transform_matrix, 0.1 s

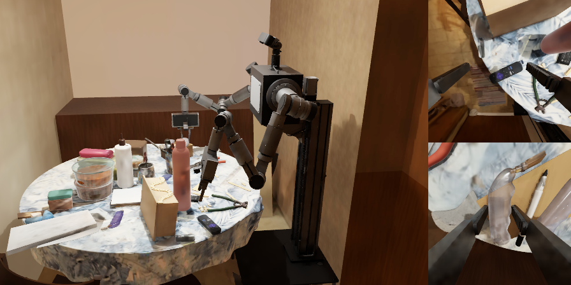R 418 -426 102, 0 1 -100, 100 3 0, 37. L 387 407 177, 27 2 -96, -3 -100 -3, 92. Camera 477 1775 892, -10 -93 -34, -99 11 0
right matrix: -0.028 1.000 0.004 0.418 1.000 0.028 0.009 -0.426 0.009 0.004 -1.000 0.102; gripper: 0.037
left matrix: 0.964 -0.029 0.266 0.387 -0.037 -0.999 0.023 0.407 0.265 -0.032 -0.964 0.177; gripper: 0.092

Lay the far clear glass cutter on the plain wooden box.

right gripper: 0.055
left matrix: 0.964 -0.029 0.265 0.386 -0.036 -0.999 0.024 0.409 0.264 -0.033 -0.964 0.176
